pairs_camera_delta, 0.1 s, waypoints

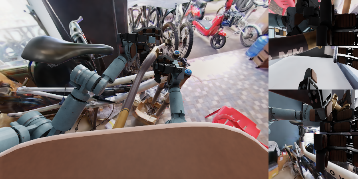R 81 -117 515, -98 -20 2, -12 53 -84, 0, tips -69 -89 87, -67 -94 100, -41 -93 87, -14 -81 61, 5 -92 53. L 80 -196 457, 90 19 -38, 42 -50 75, 81, tips -76 66 113, -91 158 115, -67 171 112, -12 81 59, 8 92 52. Base. Head -5 55. Camera 1669, 0 -56 -83

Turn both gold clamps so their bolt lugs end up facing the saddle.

R: position x=-3 y=+1 z=+3 rotation rx=+0.0 ry=-0.6 rz=+0.4 index index_x=+0 index_y=-1 index_z=+0 middle middle_x=+0 middle_y=+0 middle_z=+0 ring ring_x=+0 ring_y=+0 ring_z=+0 little little_x=+0 little_y=+0 little_z=+0 | L: position x=+0 y=+0 z=-1 rotation rx=-0.6 ry=+0.6 rz=+0.3 grip=+4 thumb thumb_x=+0 thumb_y=+1 thumb_z=+0 index index_x=+0 index_y=+0 index_z=+0 middle middle_x=+0 middle_y=+0 middle_z=+0 ring ring_x=+0 ring_y=+0 ring_z=+0 little little_x=+0 little_y=+0 little_z=+0 | head pan=+0.0 tilt=-0.2
